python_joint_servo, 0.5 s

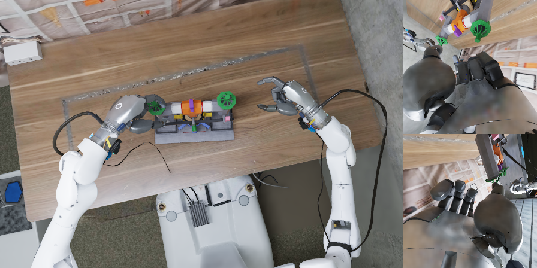R joints -59 -32 15 -97 4 28 35, 549 -234 309, 25 90 -36, -96 18 -20, 61, tips -58 -124 241, -56 -199 240, -11 -127 172, 11 -127 167, 23 -134 139. L joints 22 60 17 -124 -15 22 -37, 530 83 411, -8 -58 -81, 99 -12 -1, 31, tips -73 143 220, -72 186 221, -32 148 127, -13 151 125, 2 166 111. Camera 290 20 1384, 16 -3 -99, -21 -98 0
right.servo_j([-1.028, -0.556, 0.258, -1.691, 0.066, 0.483, 0.609])
right.gripper.move(0.061)
right.move_thumb(-0.058, -0.124, 0.241)
right.move_index(-0.056, -0.199, 0.240)
right.move_middle(-0.011, -0.127, 0.172)
right.move_ring(0.011, -0.127, 0.167)
right.move_little(0.023, -0.134, 0.139)
left.servo_j([0.391, 1.043, 0.303, -2.159, -0.255, 0.382, -0.641])
left.gripper.move(0.031)
left.move_thumb(-0.073, 0.143, 0.220)
left.move_index(-0.072, 0.186, 0.221)
left.move_middle(-0.032, 0.148, 0.127)
left.move_ring(-0.013, 0.151, 0.125)
left.move_little(0.002, 0.166, 0.111)

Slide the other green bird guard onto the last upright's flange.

right.servo_j([-1.027, -0.556, 0.258, -1.690, 0.065, 0.484, 0.607])
right.gripper.move(0.063)
right.move_index(-0.055, -0.198, 0.240)
left.servo_j([0.613, 1.176, 0.039, -2.027, -0.363, 0.153, -0.710])
left.gripper.move(0.033)
left.move_thumb(-0.073, 0.144, 0.220)
left.move_index(-0.072, 0.185, 0.221)
